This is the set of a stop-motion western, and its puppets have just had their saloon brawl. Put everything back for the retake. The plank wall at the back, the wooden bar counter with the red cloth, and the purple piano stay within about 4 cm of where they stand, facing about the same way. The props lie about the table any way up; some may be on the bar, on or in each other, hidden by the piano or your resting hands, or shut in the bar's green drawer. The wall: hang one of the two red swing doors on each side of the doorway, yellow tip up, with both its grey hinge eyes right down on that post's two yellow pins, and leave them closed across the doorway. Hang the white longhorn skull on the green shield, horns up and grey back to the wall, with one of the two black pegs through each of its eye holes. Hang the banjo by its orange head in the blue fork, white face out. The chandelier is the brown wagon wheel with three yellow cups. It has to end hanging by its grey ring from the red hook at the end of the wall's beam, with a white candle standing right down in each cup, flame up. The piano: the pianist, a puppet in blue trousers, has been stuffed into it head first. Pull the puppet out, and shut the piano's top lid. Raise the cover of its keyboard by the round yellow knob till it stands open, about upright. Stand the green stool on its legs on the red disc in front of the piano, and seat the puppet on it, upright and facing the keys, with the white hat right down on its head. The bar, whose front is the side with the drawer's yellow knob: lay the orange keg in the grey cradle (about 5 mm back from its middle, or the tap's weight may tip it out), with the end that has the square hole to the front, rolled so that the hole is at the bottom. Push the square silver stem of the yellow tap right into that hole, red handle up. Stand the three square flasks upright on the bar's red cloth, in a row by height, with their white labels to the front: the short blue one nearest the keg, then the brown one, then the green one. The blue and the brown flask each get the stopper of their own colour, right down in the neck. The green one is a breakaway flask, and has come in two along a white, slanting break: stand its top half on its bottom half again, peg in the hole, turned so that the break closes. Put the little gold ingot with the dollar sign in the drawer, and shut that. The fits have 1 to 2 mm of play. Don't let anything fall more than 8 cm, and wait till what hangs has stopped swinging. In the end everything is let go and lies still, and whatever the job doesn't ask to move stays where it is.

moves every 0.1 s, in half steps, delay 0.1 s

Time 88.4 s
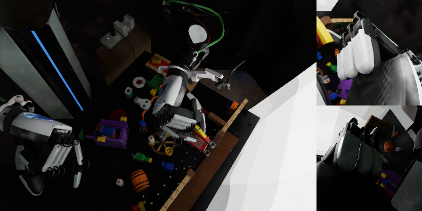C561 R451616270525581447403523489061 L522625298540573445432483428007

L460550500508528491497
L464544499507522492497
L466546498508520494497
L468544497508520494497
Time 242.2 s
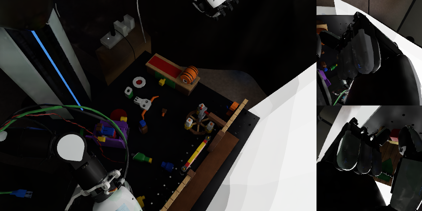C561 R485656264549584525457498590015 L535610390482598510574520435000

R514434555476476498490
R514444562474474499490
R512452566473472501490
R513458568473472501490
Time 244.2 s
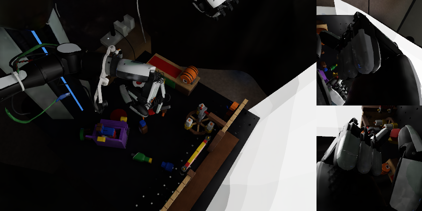C561 R497632320541587475409541494015 L535610390482598510574520435000

R513508570474472502490
R513508570475472504490
R515510569475470504490
R515510569474470502490
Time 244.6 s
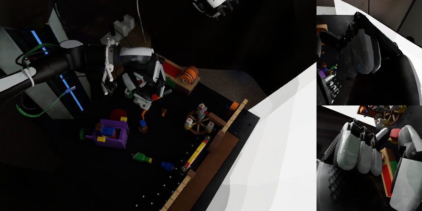C561 R500633332545583466412535469015 L535610390482598510574520435000

R515514566472472503490
R513516568472472503490
R515516569474472502490
R513518568474472502490
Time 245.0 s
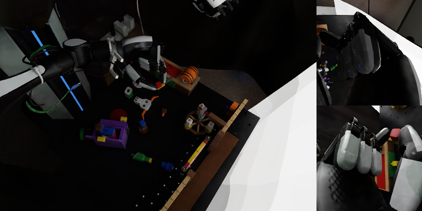C561 R503635346551575459420523444015 L535610390482598510574520435000

R513522568474472502490
R513524568474470502490
R513528563477474502490
R511526554480478503490
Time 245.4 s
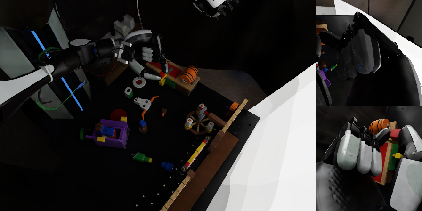C561 R505640358558568456433510427015 L535610390482598510574520435000

R508524544484482502490
R507522532488486501490
R506520521490492500490
R505518514493494500490
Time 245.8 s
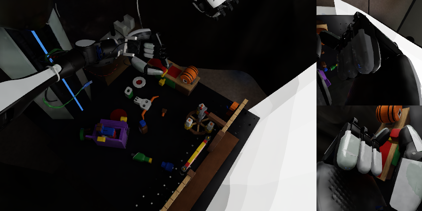C561 R506644364561565455440502420015 L535610390482598510574520435000

R504514512494496499490
R504512509496496498490
R504512509496496498490
R503512508494496499490
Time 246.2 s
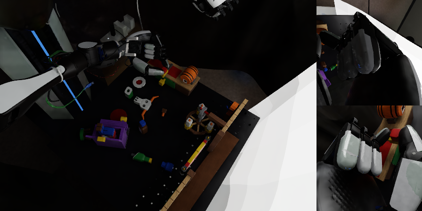C561 R507647366563563455442500419015 L535610390482598510574520435000

R503510508496496501490
R504504505
hold
hold
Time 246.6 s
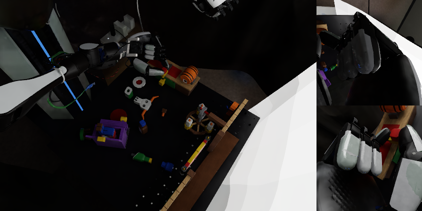C561 R507649367563563456444498417015 L535610390482598510574520435000

R503498498
hold
hold
hold
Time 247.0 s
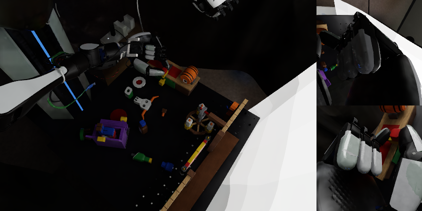C561 R507649367563563455444498417015 L535610390482598510574520435000

hold
R500502497500502497490
R501506494502504496490
R502510496
R500514497
R500508500
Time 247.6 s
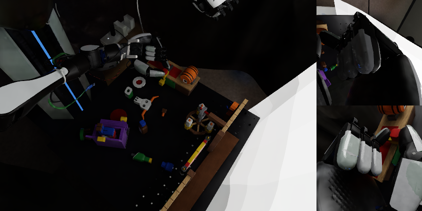C561 R507650366564562455443499418015 L535610390482598510574520435000

hold
hold
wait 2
R500500500500500500517
R500500500500500500517
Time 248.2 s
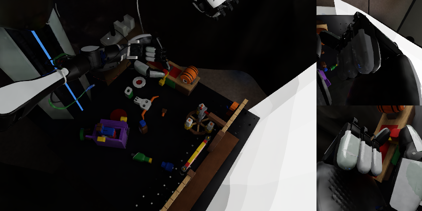C561 R507651366564562455443499418015 L535610390482598510574520435000

R500500500500500500514
R500500500500500500508
R500500500500500500507
R500500500500500500506
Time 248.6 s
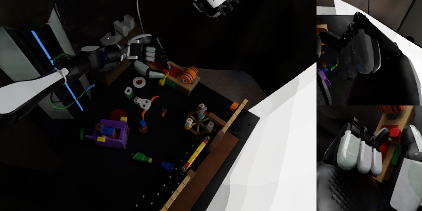C561 R507650367564562455443499418020 L535610390482598510574520435000

R500500500500500500505
R500500500500500500505
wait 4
R494480502
R488458504
R489454508508506501500
R492458506516514501500
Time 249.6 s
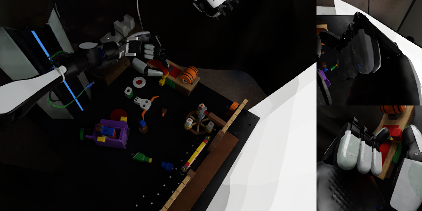C561 R506647367563563454442499419021 L535610390482598510574520435000

R495474504521520502500
R500486503527524502500
R500494507528524504500
R502494506527526502500
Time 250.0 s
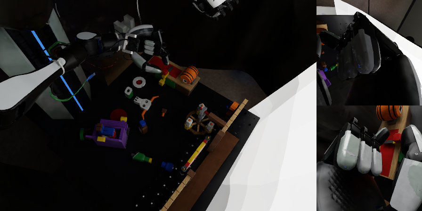C561 R505643366554571456430509429021 L535610390482598510574520435000

R502494506527526502500
R504494505527526502500
R505494506524526502500
R504494505524526502500
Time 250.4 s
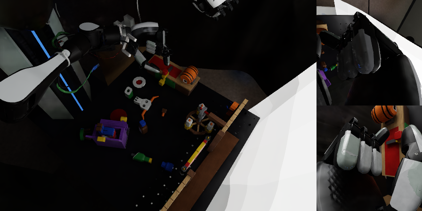C561 R505643366544581461418519446021 L535610390482598510574520435000

R502496506527526502505
R504496505527524502505
R505494504525526504500
R504494502525526504500
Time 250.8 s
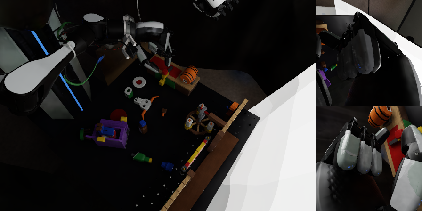C561 R505644366535588469409525467022 L535610390482598510574520435000

R504494502524526502500
R504494502524526502500
R504496499525526504500
R506494501525526504500
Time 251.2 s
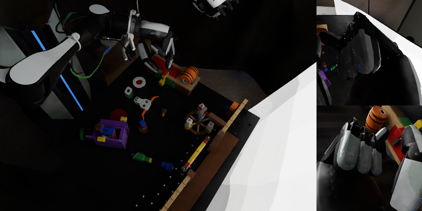C561 R505644366527594480404526489022 L535610390482598510574520435000

R504494499525526504500
R504494499525526504500
R505496496524526502500
R505496496524526502500
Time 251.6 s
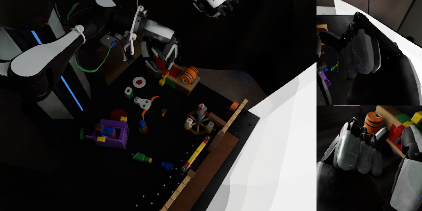C561 R506644365522598495403522514022 L535610390482598510574520435000

R505496496524528505505
R505496496524528505505
R508494497524526502500
R505496496524526502500
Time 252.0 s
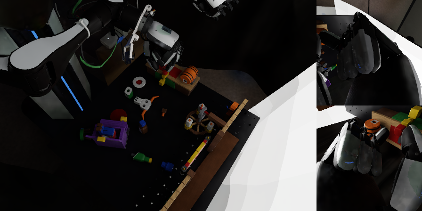C561 R506645365519598507407515533022 L535610390482598510574520435000

R505498494525526504500
R506498491524528505500
R506498491524528505500
R506498491524528502500
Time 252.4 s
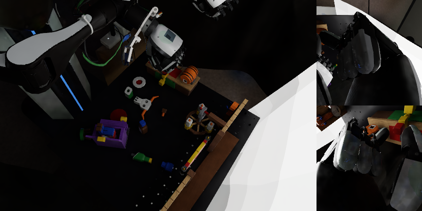C561 R506645365518596522414505551022 L535610390482598510574520435000

R505498494514516502500
R504498495
R502498496
hold
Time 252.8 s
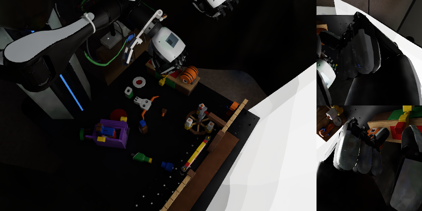C561 R507645365519594528420499560022 L535610390482598510574520435000

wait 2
R501512502499496498500
R502522503500494497500
R499530506
R495524504
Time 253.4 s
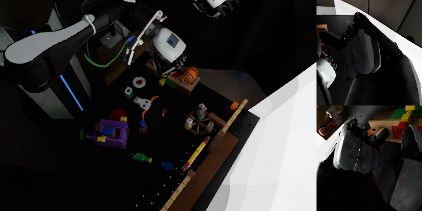C561 R507647365521594528419501558022 L535610390482598510574520435000

R498518501
R501516502
R502516503
R501518504498498501500
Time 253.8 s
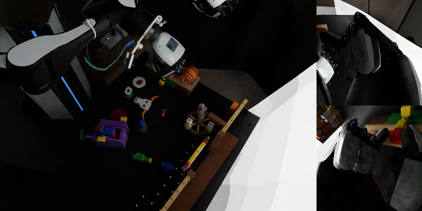C561 R507650364520594528419500558022 L535610390482598510574520435000

R499518506
R501516504
R500510503
R500506503
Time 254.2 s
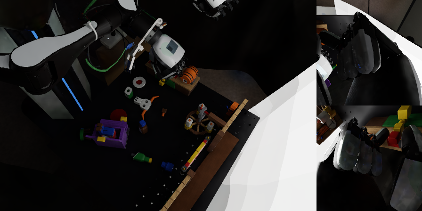C561 R507653365519594527418500558022 L535610390482598510574520435000

hold
hold
hold
R500502500502500499475
R500502500500500500475
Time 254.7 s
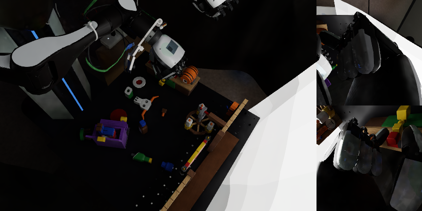C561 R507653365520594528418500558017 L535610390482598510574520435000

R499500498500500500487
R500500500500500500490
R499500498500500500490
R500500500500500500490
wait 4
R498478497
R496454495498500501490
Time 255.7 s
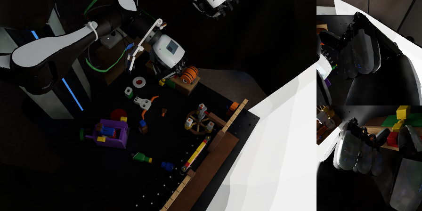C561 R507653366519594528418500557015 L535610390482598510574520435000

R500460497
R508476497
R503494498
hold
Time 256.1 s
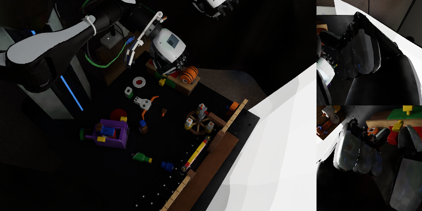C561 R508647365520594527418501557015 L535610390482598510574520435000

hold
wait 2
R507488472502500499490 L500496497484498502500
R512478446504500499490 L501492492471496505500
R512480446 L503494498475494504500
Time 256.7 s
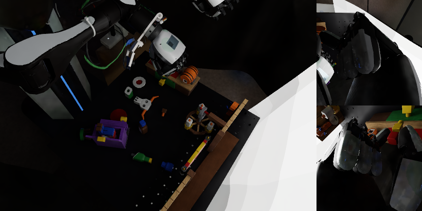C561 R507647364518594529417499556015 L535609389481598504573517434000

R515494434504506495490 L501502502475492506500
R511514429505504496490 L500508497472492509500
R505518441 L503508500476494508500
R519524438504506499490 L504514505476492511500
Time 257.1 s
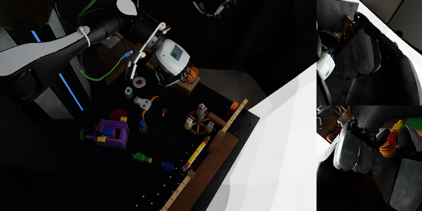C561 R510647352520593531418499557015 L535609387477596485576508435000

R537526439505506496490 L503518500470490513500
R532518456 L505516504480492510500
R513508478 L505526504480490513500
R502502493 L502532496473488518500
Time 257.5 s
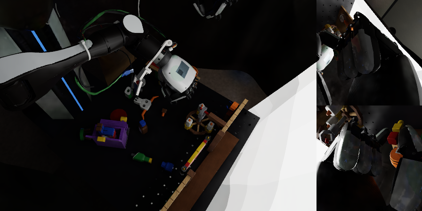C561 R514650343523592532420499560015 L535611385471590467578502437000

L508554497475488524500
L512574499482486529500
L516586501491486527500
L517590502500488523500
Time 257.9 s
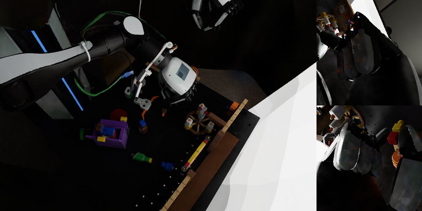C561 R514651343523592532420499560015 L535621381458575449582507443000

L514562505502494513500
L512564499502494513500
L509568486492490519500
L505562494500494513500
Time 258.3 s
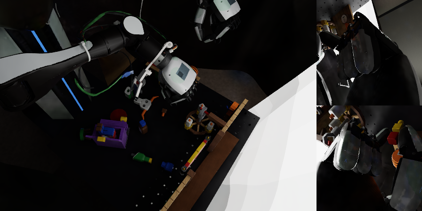C561 R514651344523592532420499560015 L536630380454567442584514448000

L504568495497494512500
L502568483486490518500
L501564492492494513500
L497560490494494512500
